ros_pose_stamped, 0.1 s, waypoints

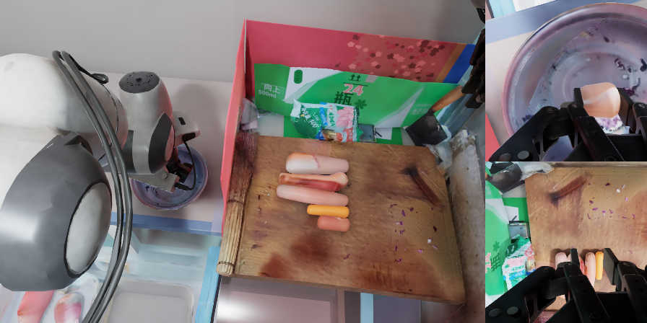R 603 -321 388, 0 0 -100, -100 -5 0, 30. L 530 251 54, -2 1 -100, 21 98 0, 38. Camera 112 0 882, 51 8 -85, 16 -99 0
right_pose: {position: {x: 0.6025, y: -0.3212, z: 0.3880}, orientation: {x: 0.723, y: -0.691, z: 0.000, w: 0.000}}
right_gripper: {position: 0.0297}
left_pose: {position: {x: 0.5303, y: 0.2510, z: 0.0536}, orientation: {x: -0.107, y: -0.994, z: -0.003, w: 0.012}}
left_gripper: {position: 0.0379}

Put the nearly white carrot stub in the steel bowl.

right_pose: {position: {x: 0.6018, y: -0.3205, z: 0.3875}, orientation: {x: 0.722, y: -0.692, z: 0.001, w: 0.003}}
right_gripper: {position: 0.0305}
left_pose: {position: {x: 0.5385, y: 0.2502, z: 0.0296}, orientation: {x: -0.108, y: -0.994, z: -0.001, w: 0.002}}
left_gripper: {position: 0.0000}
